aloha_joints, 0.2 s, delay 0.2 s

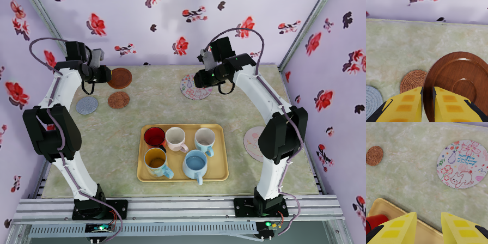R joints 22 112 109 -52 -13 5, 450 -86 214, 42 42 -80, 41 -88 -24, 28. L joints 7 112 99 -39 17 2, 518 317 179, 62 -22 -75, -10 -97 21, 11. Camera -114 1 854, 51 -2 -86, -1 -100 1
[0.123, 1.961, 1.734, -0.678, 0.301, 0.043, 0.12, 0.377, 1.949, 1.894, -0.913, -0.232, 0.086, 0.30]

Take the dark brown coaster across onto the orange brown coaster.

[0.225, 2.113, 1.788, -0.706, 0.378, 0.162, 0.00, 0.378, 1.953, 1.893, -0.909, -0.231, 0.089, 0.31]
